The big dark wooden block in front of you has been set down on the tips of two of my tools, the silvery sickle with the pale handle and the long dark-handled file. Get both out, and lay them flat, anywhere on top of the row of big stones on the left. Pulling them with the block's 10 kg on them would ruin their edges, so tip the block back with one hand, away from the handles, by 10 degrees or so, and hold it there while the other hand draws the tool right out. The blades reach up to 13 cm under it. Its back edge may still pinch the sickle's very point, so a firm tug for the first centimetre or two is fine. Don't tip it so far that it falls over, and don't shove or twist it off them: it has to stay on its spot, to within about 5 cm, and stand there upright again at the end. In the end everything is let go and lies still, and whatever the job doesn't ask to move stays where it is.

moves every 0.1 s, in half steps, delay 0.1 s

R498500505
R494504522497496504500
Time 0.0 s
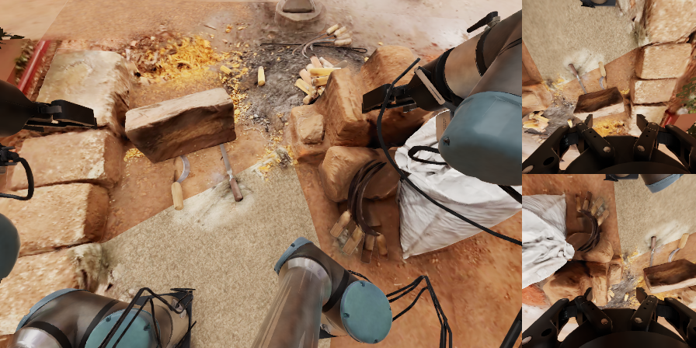C563 R568586336495587548401500490088 L414587318494587549401500488088

R483510548493492508500
R469518581489488513500
R449528615486484517500
R425548646481480520500
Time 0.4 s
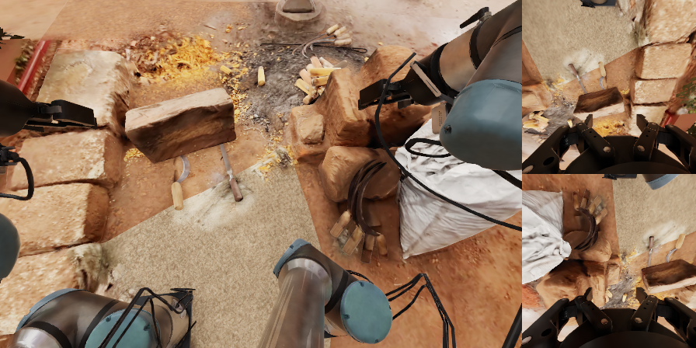C563 R566588343490589545401495487088 L414587318494587549401500488088

R395572674476476522500
R358602694471474523500
R379586653476478518500
R345612658472476515500
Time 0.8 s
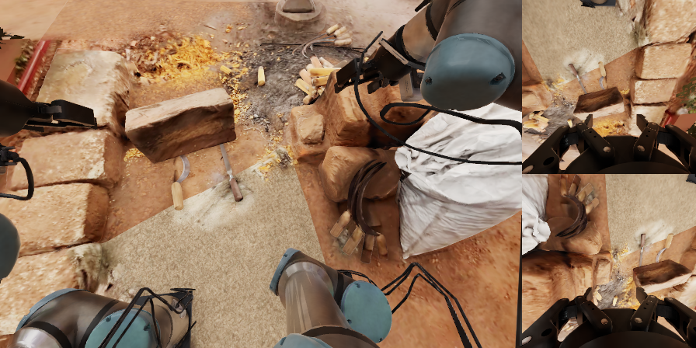C563 R554597364477591534404484478088 L414587318494587549401500488088

R309642655469476515500
R339618623476480511500
R300652621471478509500
R347616584479484507500
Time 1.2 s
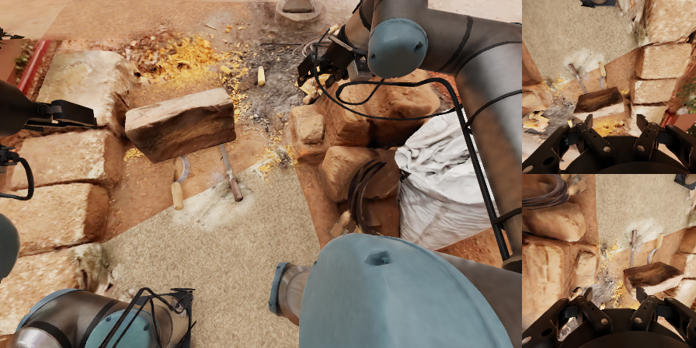C563 R534612380470593521407476472088 L414587318494587549401500488088

R306652584473482506500
R268686572471480505500
R306656554476482502500
R276684541473480501500
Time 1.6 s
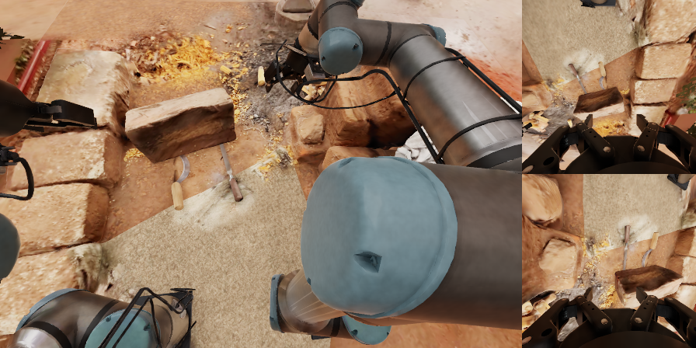C563 R511631390466594508410470468088 L414587318494587549401500488088

R334636522481486499500
R312660510478484498500
R302674492477484496500
R340642492483488498500
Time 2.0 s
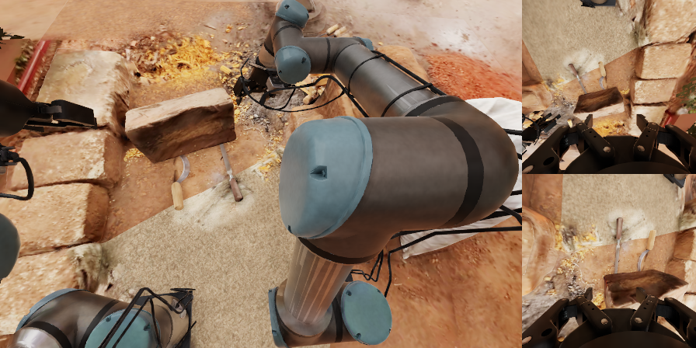C563 R488650393466594497412467465088 L414587318494587549401500488088

R341644480483488498500
R361630476486490496500
R386606476489490497500
R420574483492494498500
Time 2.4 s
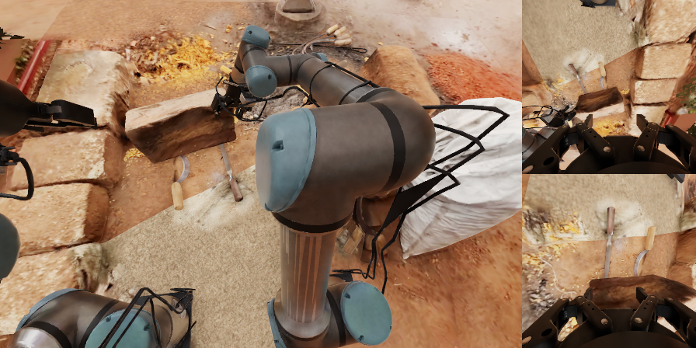C563 R470667390468594488414466463088 L414587318494587549401500488088

R450544488495496498500
R474524494
R486510499
R493504499
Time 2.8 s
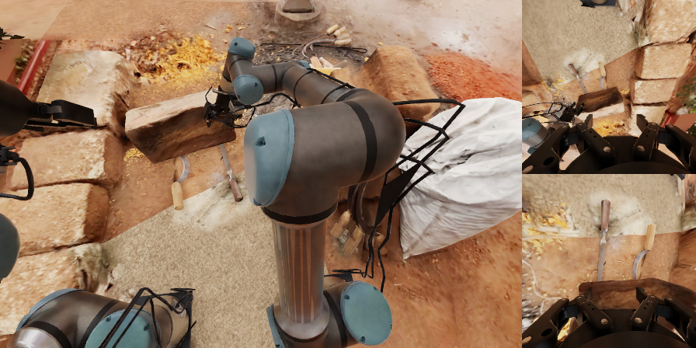C563 R464672389469594486414466462088 L414587318494587549401500488088

R496502500
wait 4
L503512510497500499500
L513546536492498498500
L523600572484494495500
L535668606476490493500
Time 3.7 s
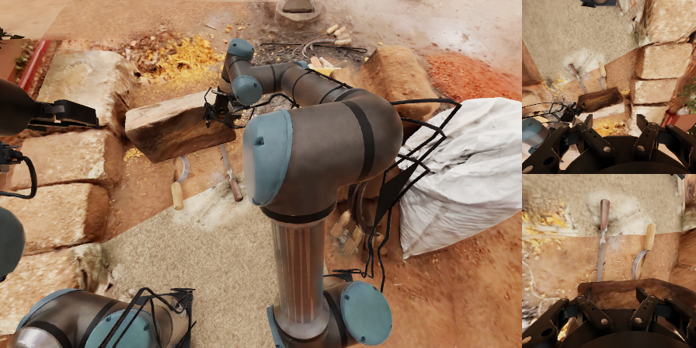C563 R464673389469594486414466462088 L415590320494588547401500487088

L545738628467486491500
L538704602473488492500
L540750597467486491500
L528690564476490493500
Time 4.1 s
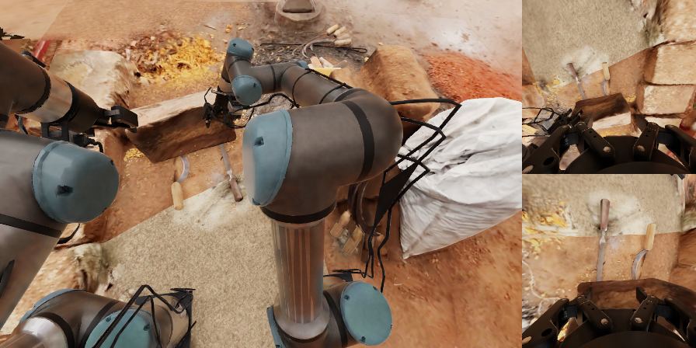C563 R464673389469594486414466462088 L420615334495593536402501482088

L529742557467486491500
L528786539463482491500
L521740525468486492500
L520770503464484492500
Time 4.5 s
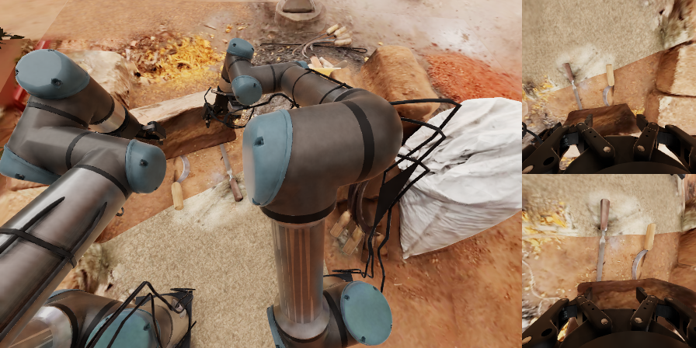C563 R464673389469594486414466462088 L424644341497597523403502476088

L514776476464482492500
L511716474471486493500
L506714458472484495500
L504686450475486496500
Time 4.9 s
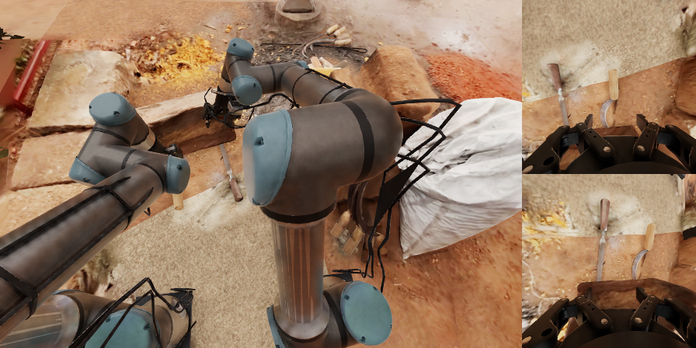C563 R464673389469594486414466462088 L426674340499600509405501470088

L502652453477488496500
L500606463485492497500
L501564477490494499500
L499534487
